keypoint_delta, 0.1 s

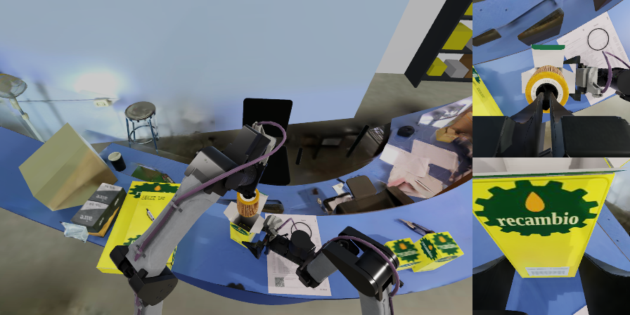R 61 838 375, -85 9 52, 53 1 85, 74. L 44 563 392, 34 76 56, 86 0 -52, 8. Camera 885, 1 75 66, 100 -1 0

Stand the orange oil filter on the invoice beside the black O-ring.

R500506500522502532479501465 L500500500493500504507500496
